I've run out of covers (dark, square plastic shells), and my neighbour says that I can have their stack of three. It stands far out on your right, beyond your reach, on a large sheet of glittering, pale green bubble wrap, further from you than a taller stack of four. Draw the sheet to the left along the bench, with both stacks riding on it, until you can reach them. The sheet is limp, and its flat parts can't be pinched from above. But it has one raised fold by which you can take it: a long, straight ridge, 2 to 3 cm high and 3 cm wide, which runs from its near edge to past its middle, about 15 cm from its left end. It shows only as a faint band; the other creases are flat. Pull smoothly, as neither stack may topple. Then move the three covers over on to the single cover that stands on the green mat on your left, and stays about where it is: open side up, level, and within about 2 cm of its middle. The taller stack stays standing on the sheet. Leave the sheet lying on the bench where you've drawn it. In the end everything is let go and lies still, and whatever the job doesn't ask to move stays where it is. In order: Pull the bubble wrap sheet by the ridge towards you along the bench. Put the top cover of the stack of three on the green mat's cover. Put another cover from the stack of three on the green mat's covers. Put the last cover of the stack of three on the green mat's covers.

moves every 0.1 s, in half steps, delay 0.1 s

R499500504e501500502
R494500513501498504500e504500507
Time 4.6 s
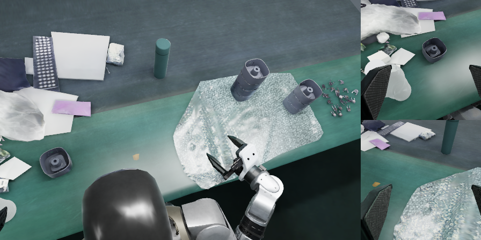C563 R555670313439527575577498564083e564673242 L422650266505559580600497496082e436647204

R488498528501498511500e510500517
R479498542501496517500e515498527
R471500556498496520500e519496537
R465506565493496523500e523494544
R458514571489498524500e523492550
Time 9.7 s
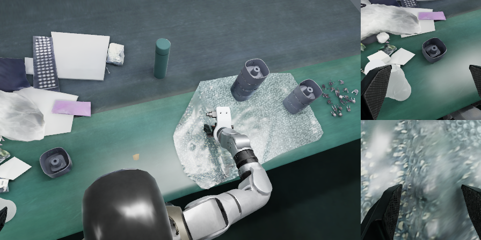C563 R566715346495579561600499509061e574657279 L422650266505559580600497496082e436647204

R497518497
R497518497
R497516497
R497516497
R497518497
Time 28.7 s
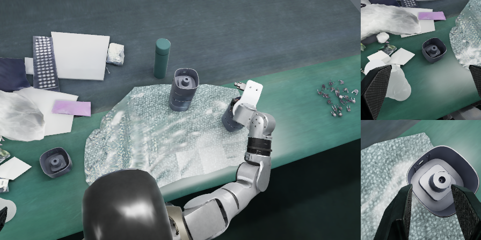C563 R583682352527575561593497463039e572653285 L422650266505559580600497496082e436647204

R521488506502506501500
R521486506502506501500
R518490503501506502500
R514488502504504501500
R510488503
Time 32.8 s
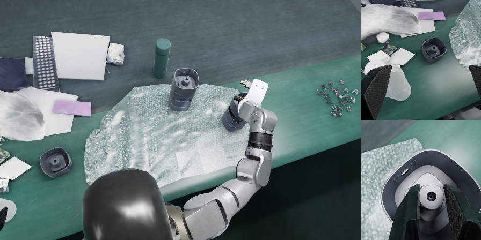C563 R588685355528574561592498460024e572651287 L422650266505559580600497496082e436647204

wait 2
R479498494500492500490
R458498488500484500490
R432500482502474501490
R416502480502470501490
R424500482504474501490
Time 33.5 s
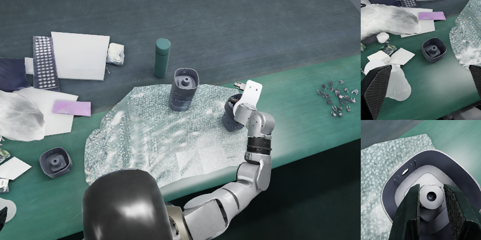C563 R579684353522574564596497471024e572653284 L422650266505559580600497496082e436647204

R424496482504474501490
R423500480502474501490
R415502477502470501490
R440504483501478502490
R442504483499480502490
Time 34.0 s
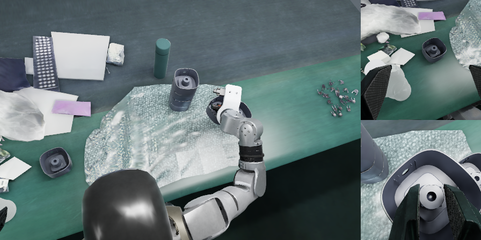C563 R563683349508572569600498491024e572658282 L422650266505559580600497496082e436647204

R434506483499478502490
R414508479499472502490
R436508484500478500490
R436508484500480500490
R430510484499478502490
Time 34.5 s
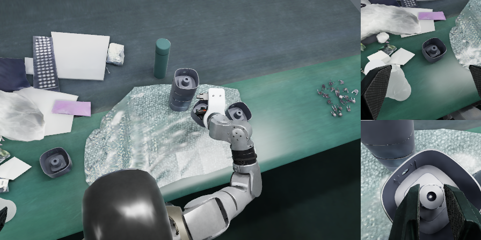C563 R551683346498571571600497505024e570661282 L422650266505559580600497496082e436647204

R412510481499472504490
R437508486498480501490
R436510485498480501490
R429512486498478501490
R411512483499474502490
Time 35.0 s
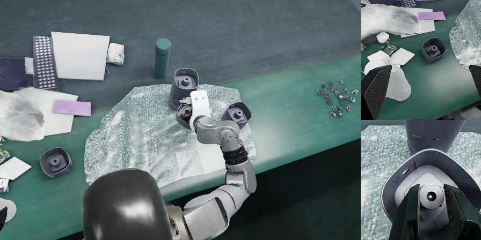C563 R535683344485570570597498523024e567663285 L422650266505559580600497496082e436647204

R437512486498482501490
R436512485498482501490
R431512486498480501490
R411512485498474501490
R439512488498482499490
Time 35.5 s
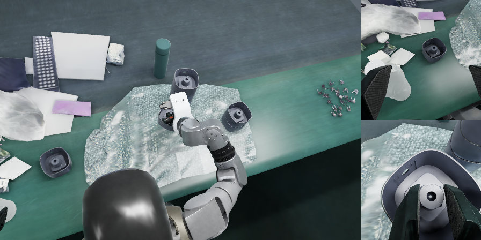C563 R520684341473570567592499538024e561665289 L422650266505559580600497496082e436647204

R438514490498482499490
R433516493498482499490
R413516491498476499490
R440516491496484499490
R441516489497484497490
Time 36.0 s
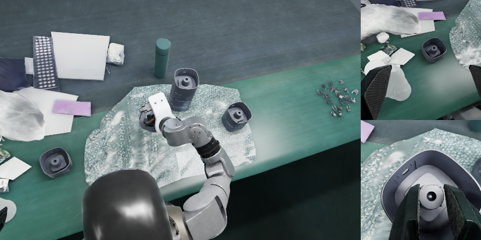C563 R505685340464569562586499551024e553666293 L422650266505559580600497496082e436647204

R431516486496482499490
R413514485498476499490
R439514488498484499490
R440514485499484498490
R429514479499482498490
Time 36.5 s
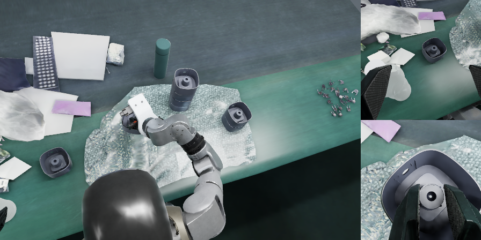C563 R493687338458570557580498560024e545666296 L422650266505559580600497496082e436647204

R412512474498476499490
R439512480498484499490
R442512479499486498490
R429510473498482499490
R414510467500478500490
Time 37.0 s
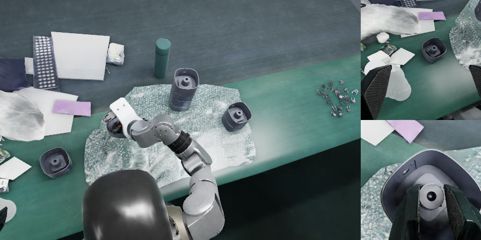C563 R478689334451571550571499571024e537665298 L422650266505559580600497496082e436647204

R440510476501486498490
R441510473501486498490
R430508467498482499490
R417508461500480500490
R438508470500484500490
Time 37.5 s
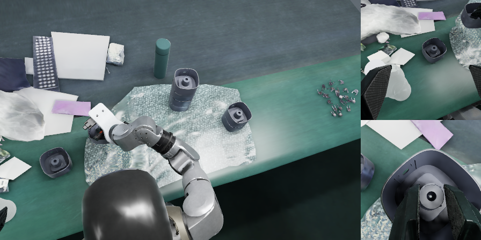C563 R464690328446572544562499579024e528664299 L422650266505559580600497496082e436647204

R441508468501486498490
R435506465501484498490
R420506454501480498490
R441506466501484498490
R443508467501486498490
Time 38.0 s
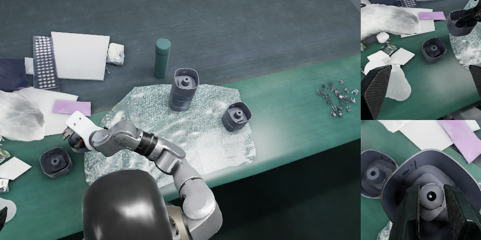C563 R452692321442573537553499585024e519661298 L422650266505559580600497496082e436647204

R435508458500484500490
R428508454501482498490
R445506461501484498490
R455506468502488499490
R456506466502488501490
